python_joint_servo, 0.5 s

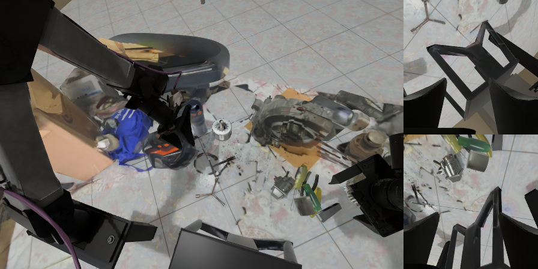R joints 7 106 29 2 5 55, 244 -268 306, 26 -6 -96, -74 -66 -16, 87. L joints -4 126 60 -23 39 -9, 286 178 328, -4 -62 -78, 9 -78 62, 60. Camera 83 -15 821, 43 27 -86, 29 -94 -15
right.servo_j([0.120, 1.844, 0.499, 0.028, 0.090, 0.968])
right.gripper.move(0.087)
left.servo_j([-0.077, 2.201, 1.045, -0.405, 0.679, -0.155])
left.gripper.move(0.060)

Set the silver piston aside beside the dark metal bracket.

right.servo_j([0.178, 2.240, 0.515, 0.335, 0.103, 1.210])
left.servo_j([-0.148, 2.506, 1.198, -0.236, 0.845, -0.242])
